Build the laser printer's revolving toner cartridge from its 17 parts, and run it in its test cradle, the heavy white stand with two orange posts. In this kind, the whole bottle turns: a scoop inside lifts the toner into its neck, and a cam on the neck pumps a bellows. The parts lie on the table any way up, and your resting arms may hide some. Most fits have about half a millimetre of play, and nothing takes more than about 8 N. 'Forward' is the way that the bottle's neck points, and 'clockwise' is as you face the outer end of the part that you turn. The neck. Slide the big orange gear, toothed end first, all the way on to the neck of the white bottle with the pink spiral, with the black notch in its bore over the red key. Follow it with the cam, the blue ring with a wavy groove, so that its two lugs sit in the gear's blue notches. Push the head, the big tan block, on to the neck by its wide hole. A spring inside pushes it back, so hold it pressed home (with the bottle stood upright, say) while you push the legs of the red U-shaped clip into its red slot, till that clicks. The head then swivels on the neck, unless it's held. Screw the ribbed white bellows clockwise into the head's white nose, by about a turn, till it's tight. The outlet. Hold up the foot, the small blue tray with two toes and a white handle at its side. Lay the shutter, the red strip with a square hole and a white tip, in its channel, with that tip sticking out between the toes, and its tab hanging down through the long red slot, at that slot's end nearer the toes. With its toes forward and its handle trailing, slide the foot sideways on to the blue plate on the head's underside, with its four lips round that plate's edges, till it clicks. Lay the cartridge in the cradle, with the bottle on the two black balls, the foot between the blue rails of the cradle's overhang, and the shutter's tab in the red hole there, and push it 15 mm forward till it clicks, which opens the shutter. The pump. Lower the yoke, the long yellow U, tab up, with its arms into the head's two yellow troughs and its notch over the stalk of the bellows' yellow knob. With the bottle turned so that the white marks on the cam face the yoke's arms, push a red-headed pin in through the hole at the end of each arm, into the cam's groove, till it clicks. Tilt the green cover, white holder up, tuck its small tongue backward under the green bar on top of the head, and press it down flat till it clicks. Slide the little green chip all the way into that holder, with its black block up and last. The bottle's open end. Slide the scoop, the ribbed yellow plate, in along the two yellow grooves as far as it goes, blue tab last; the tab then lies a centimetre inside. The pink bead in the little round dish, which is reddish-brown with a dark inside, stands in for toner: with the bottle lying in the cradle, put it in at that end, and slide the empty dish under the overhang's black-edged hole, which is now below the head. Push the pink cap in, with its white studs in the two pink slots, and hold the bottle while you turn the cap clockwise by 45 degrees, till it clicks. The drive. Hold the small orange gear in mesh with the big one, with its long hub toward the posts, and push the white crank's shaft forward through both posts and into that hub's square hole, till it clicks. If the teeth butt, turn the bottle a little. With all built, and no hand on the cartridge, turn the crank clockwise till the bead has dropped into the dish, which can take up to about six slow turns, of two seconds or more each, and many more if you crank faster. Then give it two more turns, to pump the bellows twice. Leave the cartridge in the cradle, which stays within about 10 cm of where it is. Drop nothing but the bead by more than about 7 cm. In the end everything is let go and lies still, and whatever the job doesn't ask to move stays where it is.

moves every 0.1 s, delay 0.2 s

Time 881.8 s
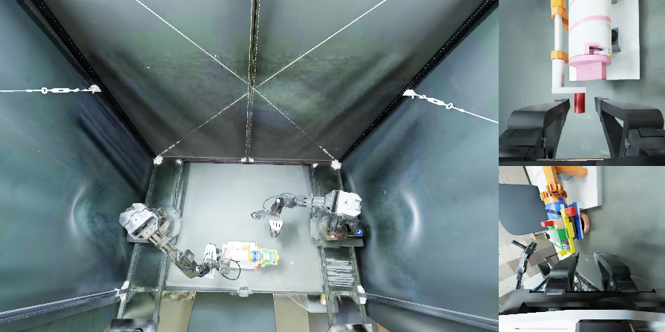C564 R540791286486566426519575564029 L476789268542583536504458591029

R502505498 L500505503
R502505498 L500504504
R502505498 L500503503
R502505498 L500503502
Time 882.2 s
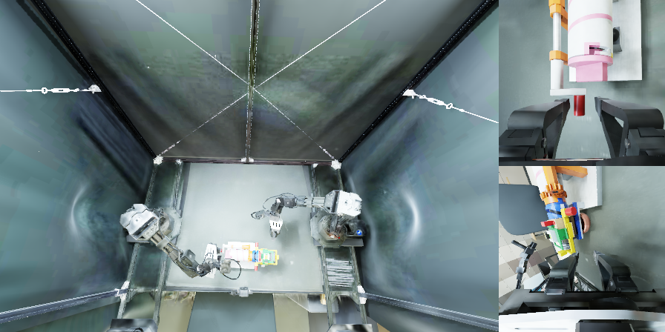C564 R540791286486566426519575564029 L476790269541583537504458591029

R502505498 L500503502
R502505498 L500502502
R502504498 L500502502
R501503499 L500502502
R501502499 L500502502
L499502501
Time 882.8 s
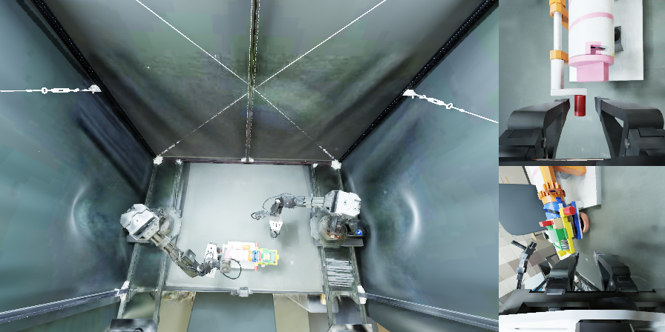C564 R541792286487566426520575563029 L476790269541583537504458591029

L499502501
L499502501
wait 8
L500499500500500500478
L500499500500500500478
L500499500500500499489
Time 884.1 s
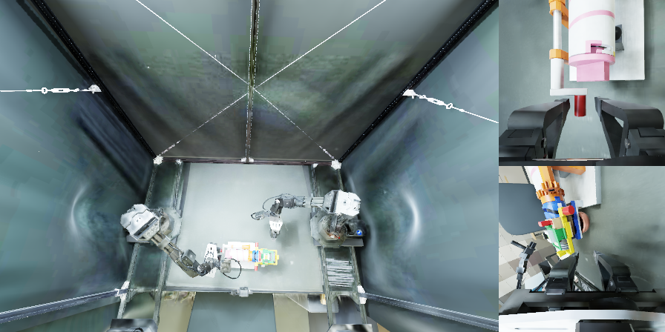C564 R541793286487566426520575563029 L476791269541583538504457590024

L500500499500500499495
L500500498500500500495
L500499499500500500495
hold
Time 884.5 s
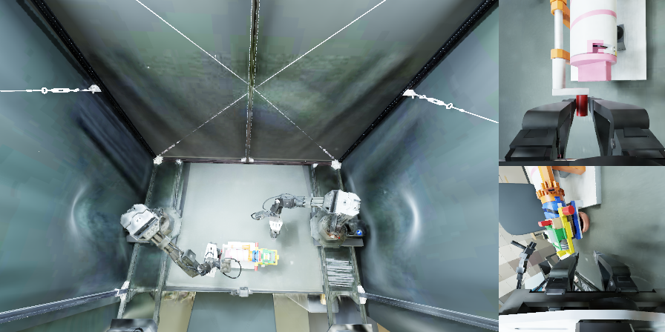C564 R541793286488566426520575563029 L476791270541583538504457590013

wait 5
L501503501
L500506503
L500508506
L500509508
L500510508
L500508509
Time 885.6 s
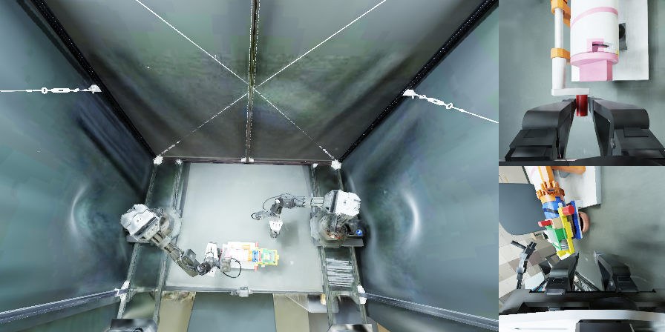C564 R541793286488566426520575563029 L476792271541583538504456590013

L500507510
L499507509
L499507509
L499506507
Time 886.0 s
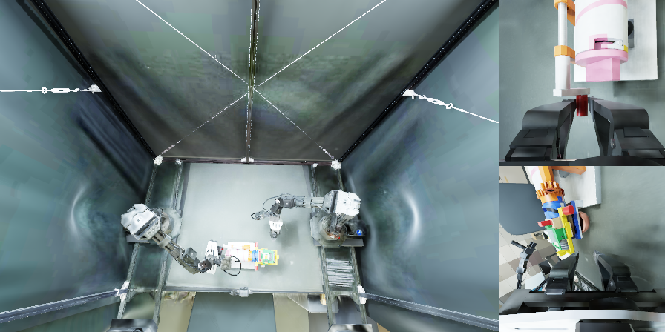C564 R541793286488566426520575563029 L477793273542582538504456590013

L499505506
L499505506
L499506506
L499505506
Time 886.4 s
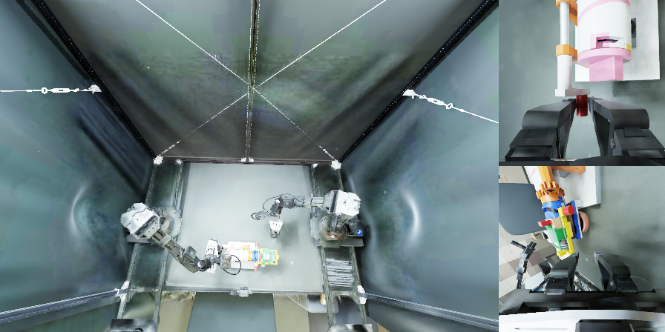C564 R541793286488566426520575563029 L477793274542582538504457590013

L499505506
L499505506
L499505506
L499503510
L499501514
L499498518
L499495522
L500489521
L500485518
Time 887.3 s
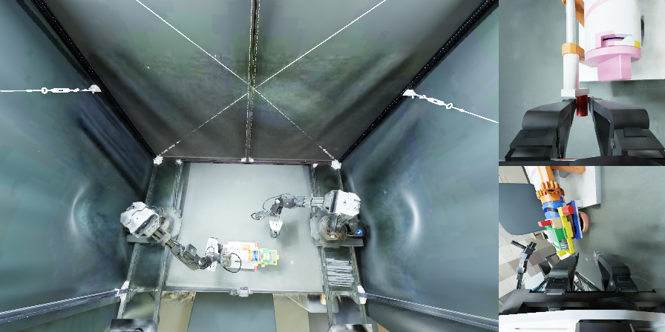C564 R541793286488566426520575563029 L477793277542583537505457590013

L500481513
L500478510
L500477503
L500477498
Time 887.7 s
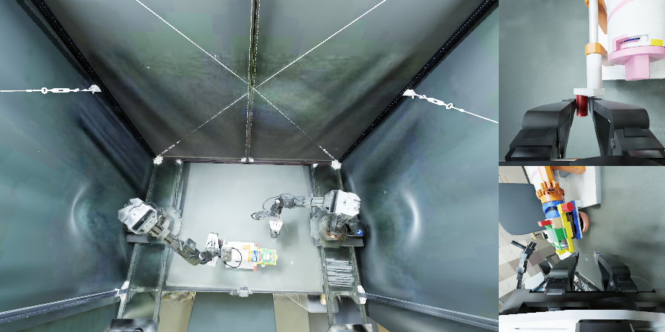C564 R541793286488566426520575563029 L477789282541583538505456590013

L500478492
L500479487
L500483483
L500486478
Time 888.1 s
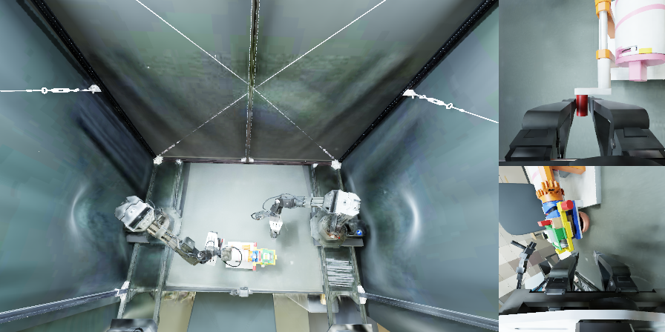C564 R541793286488566426520575563029 L477784282540583539504455589013

L500492475
L499498473
L499504474
L499510473
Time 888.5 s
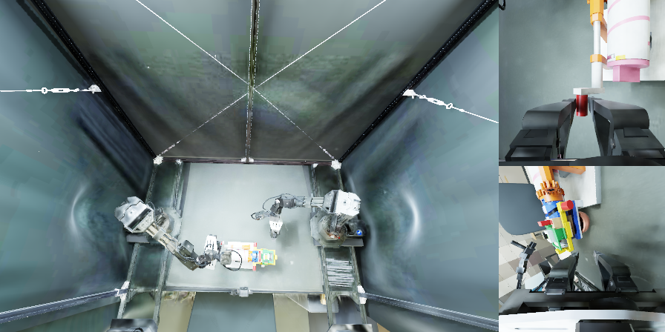C564 R541793286488566426520575563029 L477780278540582541503455589013

L499516475497501500490
L499521481
L500521492
L500520498
